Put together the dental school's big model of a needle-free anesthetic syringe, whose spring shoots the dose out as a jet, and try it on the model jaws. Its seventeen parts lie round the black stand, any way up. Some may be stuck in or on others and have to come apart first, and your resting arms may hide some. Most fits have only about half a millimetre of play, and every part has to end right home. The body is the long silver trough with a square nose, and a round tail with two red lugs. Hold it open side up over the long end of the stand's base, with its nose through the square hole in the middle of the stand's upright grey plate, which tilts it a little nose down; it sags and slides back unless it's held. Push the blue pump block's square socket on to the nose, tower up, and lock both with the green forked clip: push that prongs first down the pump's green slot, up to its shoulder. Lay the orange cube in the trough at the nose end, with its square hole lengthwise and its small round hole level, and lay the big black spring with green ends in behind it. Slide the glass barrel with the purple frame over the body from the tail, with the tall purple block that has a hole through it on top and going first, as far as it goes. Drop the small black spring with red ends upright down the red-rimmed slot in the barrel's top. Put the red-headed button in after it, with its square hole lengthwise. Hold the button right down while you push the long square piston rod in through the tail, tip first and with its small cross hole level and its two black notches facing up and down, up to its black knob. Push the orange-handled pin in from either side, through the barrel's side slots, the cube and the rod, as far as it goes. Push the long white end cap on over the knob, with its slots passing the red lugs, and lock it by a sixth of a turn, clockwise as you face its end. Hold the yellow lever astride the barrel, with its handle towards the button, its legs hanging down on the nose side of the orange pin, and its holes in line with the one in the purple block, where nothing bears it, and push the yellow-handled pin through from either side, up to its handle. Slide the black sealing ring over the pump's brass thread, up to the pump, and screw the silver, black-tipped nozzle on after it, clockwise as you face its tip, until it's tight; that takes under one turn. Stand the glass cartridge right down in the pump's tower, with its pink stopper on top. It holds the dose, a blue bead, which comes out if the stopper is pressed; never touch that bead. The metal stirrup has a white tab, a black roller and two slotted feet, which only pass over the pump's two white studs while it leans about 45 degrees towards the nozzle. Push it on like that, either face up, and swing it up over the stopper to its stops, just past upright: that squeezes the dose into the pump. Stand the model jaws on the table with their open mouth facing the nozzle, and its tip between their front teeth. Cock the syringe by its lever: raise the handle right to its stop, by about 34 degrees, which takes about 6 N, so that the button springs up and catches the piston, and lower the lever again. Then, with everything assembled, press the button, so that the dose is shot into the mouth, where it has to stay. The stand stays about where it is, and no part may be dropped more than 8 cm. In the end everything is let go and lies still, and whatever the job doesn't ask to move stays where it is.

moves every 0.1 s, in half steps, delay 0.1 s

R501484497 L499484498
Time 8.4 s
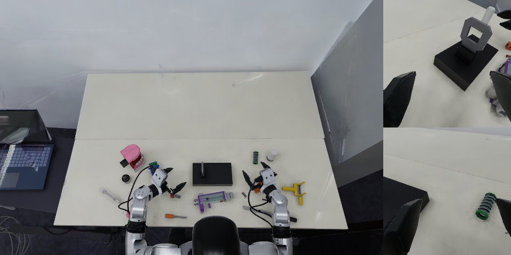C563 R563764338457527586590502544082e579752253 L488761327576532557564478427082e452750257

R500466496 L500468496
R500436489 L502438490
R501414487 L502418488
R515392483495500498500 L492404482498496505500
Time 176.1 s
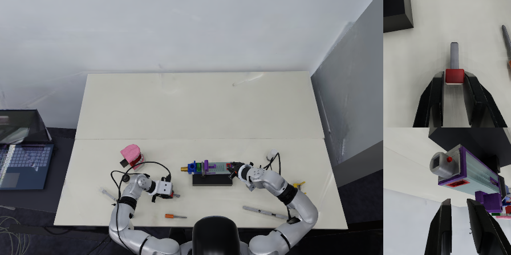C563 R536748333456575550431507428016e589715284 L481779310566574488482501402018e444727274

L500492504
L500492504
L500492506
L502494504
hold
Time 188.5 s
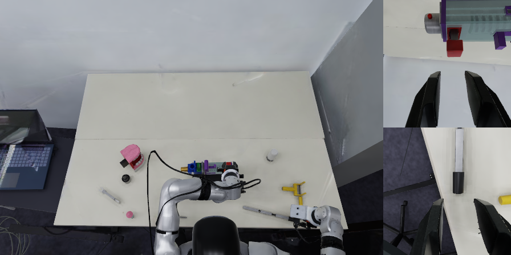C563 R605772287477597505523501597032e599715243 L536742335506567574400509500025e490697297

hold
hold
hold
hold
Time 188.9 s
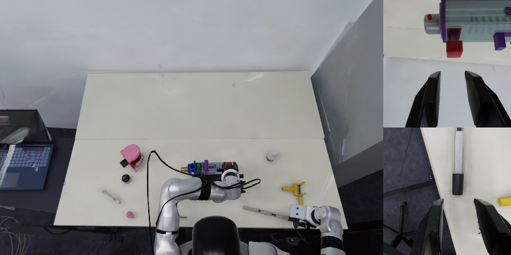C563 R605772287477597505523501597032e599716243 L536743335506568573400508500025e490697297

R498516501
R495530504
R496530502
R498528496
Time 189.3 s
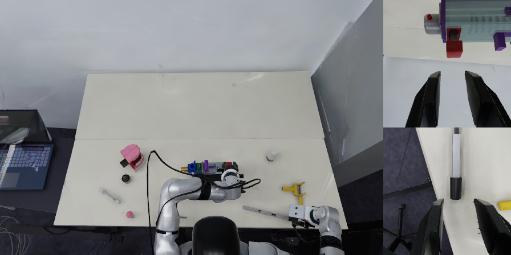C563 R604775288476597506524500597032e599717243 L536743335506568573400508500025e490697297

R498526496
R497524499
R501516497
R501516497
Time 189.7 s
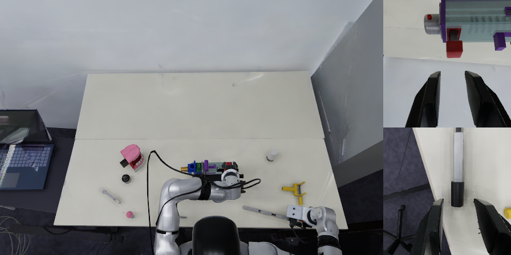C563 R603779288476597506524500597032e599719244 L536743335506568573400508500025e490697297

R499516498
R499518498
R499520498
R500514500
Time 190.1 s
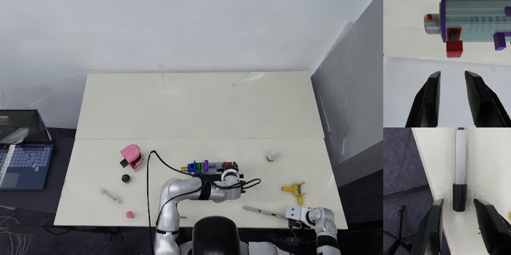C563 R603781288476597506524500597032e599720244 L536743335506568573400508500025e490697297

R501510497
R501504497
hold
hold
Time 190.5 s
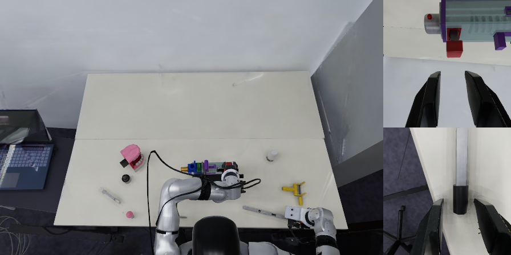C563 R603782288476597506524500597032e599721244 L536743335506568573400508500025e490697297

hold
R502502499499500498467
R500502500500500500467
R500500500500500500481
R500500500500500500485
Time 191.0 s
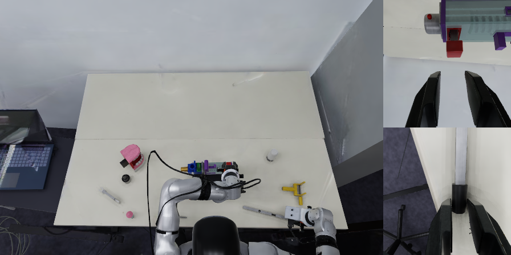C563 R603783288477597506524500597015e599720244 L536743335506568573400508500025e490697297

R500500500500500500485
R500500500500500500485
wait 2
R500488500
R500476500
R500464500
R496458506
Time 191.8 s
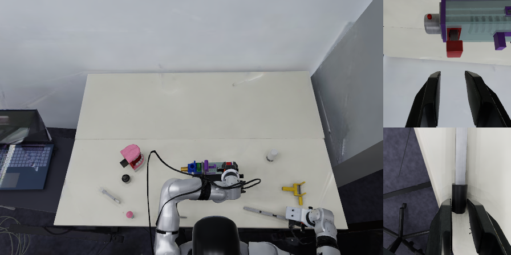C563 R604780287478597505524501597015e599719243 L536743335506568573400508500025e490697297

R494470507
R495482509
R496490506
R497494503
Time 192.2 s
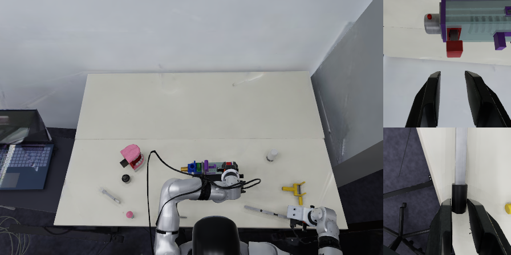C563 R604777287478597505524500597015e599717243 L536743335506568573400508500025e490697297

R497494503
R497494503
R497496503
hold
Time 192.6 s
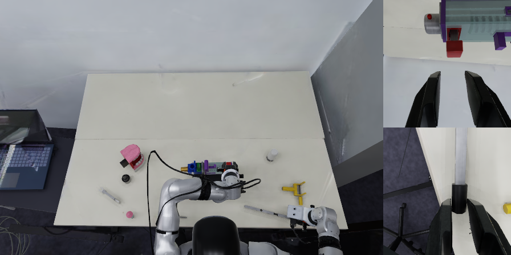C563 R604776288477597506524500597015e599717243 L536743335506568573400508500025e490697297

hold
hold
R501488517508498499490 L488500512498504501475
R499474533518496497490 L474498522497508497475
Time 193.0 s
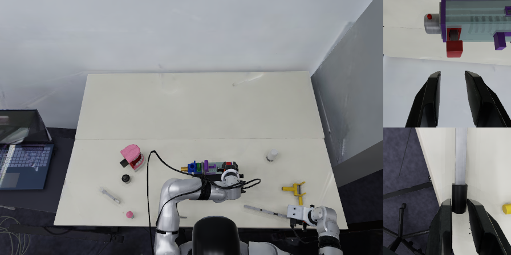C563 R604776288477597506524499597015e599717243 L536742336506568573400509501012e488697297

R499456564536494493490 L452498540498504501488
R497444586550492490490 L439500550501500502500
R500434617564492486490 L462498527488484488500
R503432636569494484490 L486494504475470467500
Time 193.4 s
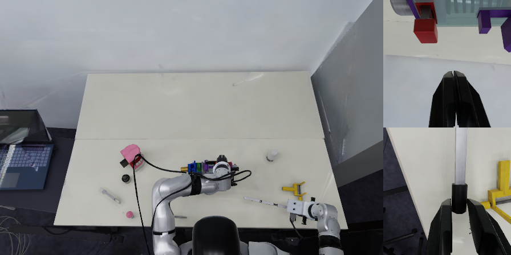C563 R603768302480593530520474594015e599717245 L527741344507568573401511499000e482697298

R510436648572492485490 L509500485461460449500
R519450644567488485490 L508502488458454442500
R524468614569486484490 L508500488457450440500
R520482587575482483490 L506496489456450438500
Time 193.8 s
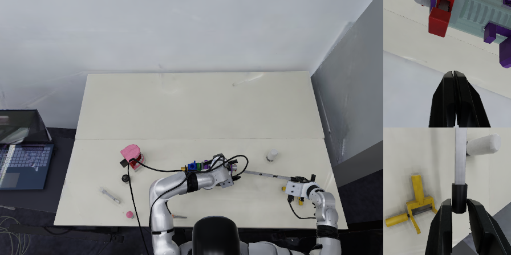C563 R604755329484571569510432573015e599722251 L528742341513580558412537469000e479700298

R506492550577482483490 L505490487456450438500
R493484535581480481490 L506486484456452438500
R485484515573482482490 L507482482458452437500
R483482507569484484490 L509478479458454437500
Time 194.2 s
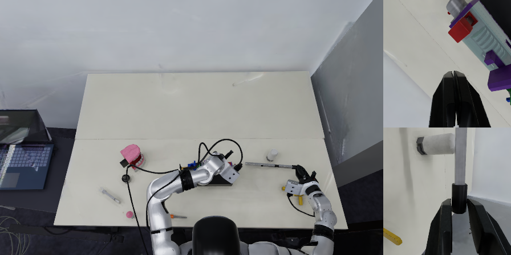C563 R605754336482534592498406534015e596731253 L529741339528586542444551434000e476704299

R478484500557486487490 L510474476458454437500
R479486496549488488490 L512472473458454437500
R471492497529490492490 L513476475459456439500
R465498500514494496490 L513480475462456440500
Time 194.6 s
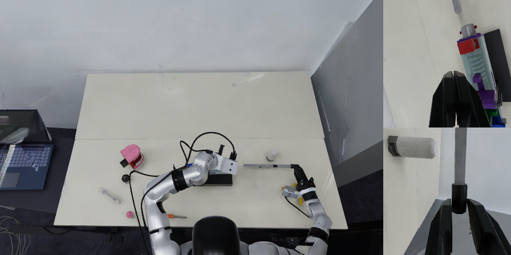C563 R603752335478507597491401505015e594735253 L530738335548582532486543411000e473710299

R473496503506496498490 L518492481467460447500
R484496503 L523500484471466452500
R493494503 L525516492477472460500
R493496503 L522524500482476467500
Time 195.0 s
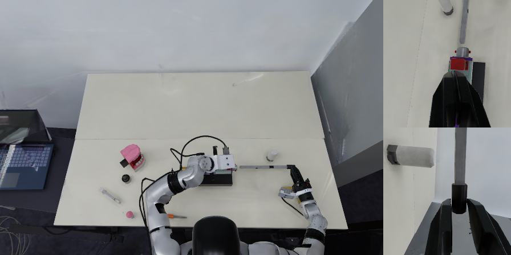C563 R600752335477506597490401504016e593737252 L533740333563572529518523404000e473720298

R494496502 L519524505487482475500
R494498502 L518522506491488480500
R494498502 L510510504497494488500
R494496502 L507500501501500493500
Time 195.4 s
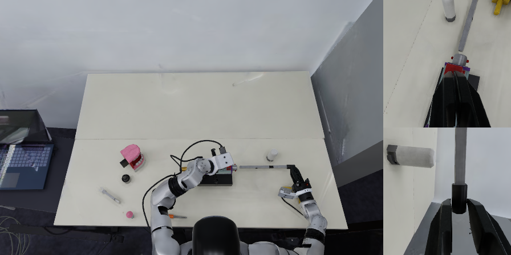C563 R600752335477506597490401504016e593737252 L536745334568567530530512405000e475728297

R496496502 L506494500
L506496498
L503496497
L505496496
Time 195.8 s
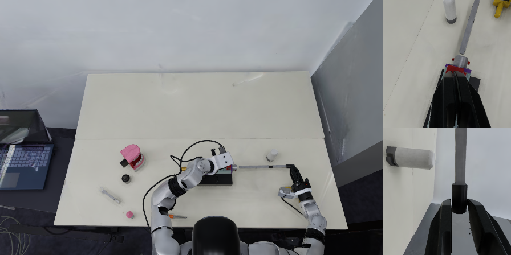C563 R599752335476506597490401503016e593737252 L536745334569566531530513405000e475729297

L503496497
L504498498
L502498499
hold
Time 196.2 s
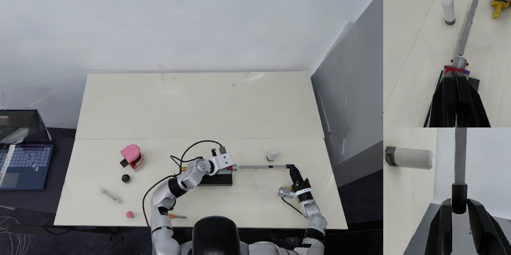C563 R599752335476505597490401503016e593737252 L537745334570565531529513405000e475729297

hold
R500500500503498501490 L500506500
R498500501 L501512502
R497504499 L501512502
R496502500501496502490 L501514502
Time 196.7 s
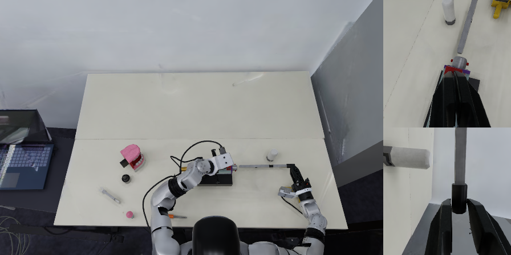C563 R599751336476504597490400501016e593737252 L537746334570564530529513405000e475730296

R496500500 L501516502
R496502500 L501518502
L501516502
L500518500
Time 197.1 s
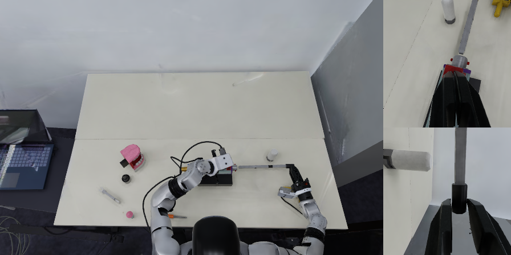C563 R599752336475503597491400501016e593737253 L537748334570564531529514405000e475731296

L500518500
L500514500
L500510500
L498508501
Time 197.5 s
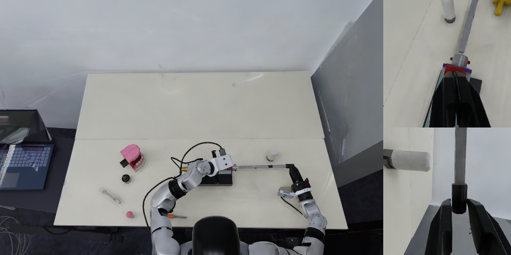C563 R599752336474503597491400501016e593737253 L537749334571564531529514405000e475732295

L497508499
L497508499
L497508499
L497506499
L497506499
L497506499
R497500499502498499490 L499506498
R494502500 L497506499
R493502499 L497506499
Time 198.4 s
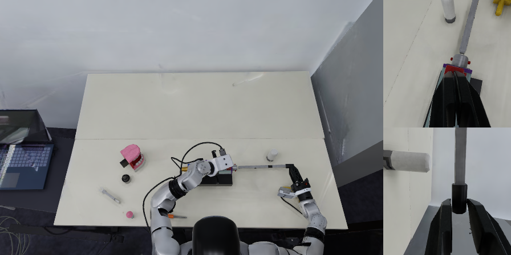C563 R598752336473502596491400500016e593737253 L537749334570564531529514405000e475732295

R494500500 L499504498
R493500499 L497506499
R496502500 L497506499
R495502498 L497504499
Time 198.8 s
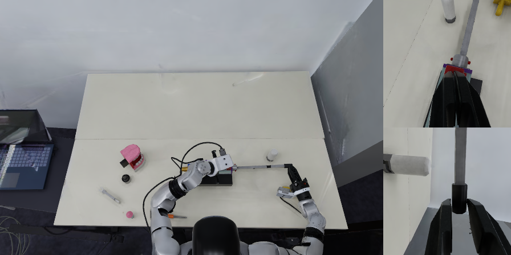C563 R597751336473502596491400499016e593737253 L537749334570564531529514405000e475732295

R495502498 L497506499
R490502498 L497506499
R487502499 L497504499
R484502498 L497506499
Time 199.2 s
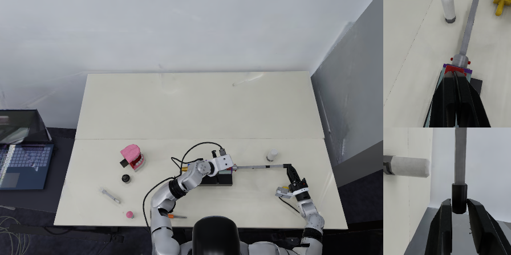C563 R595751336473501596490400499016e592738252 L537749334570564531529514405000e475732295

R483504496 L497506499
R488504497 L497506499
R493504499 L497504499
R497504499 L497506499
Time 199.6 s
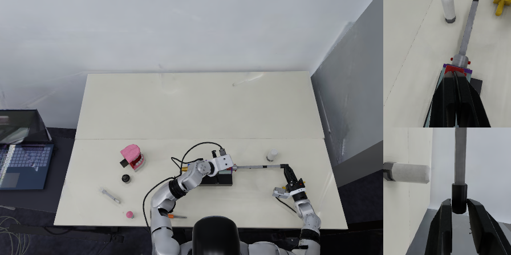C563 R593752336473502596491400499016e592739251 L537749334570564531529514405000e475732295

L497506499
L497506499
L497506499
L497506499
L497504499
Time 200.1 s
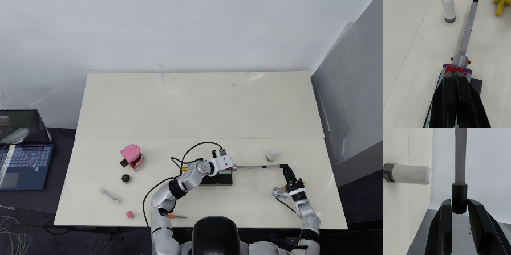C563 R593752336473502596491400499016e592739250 L537749334570564531529514405000e475732295

L497506499
R495502498 L497506499
R488502498 L497506499
R488500498 L497504499
R491498499 L497506499
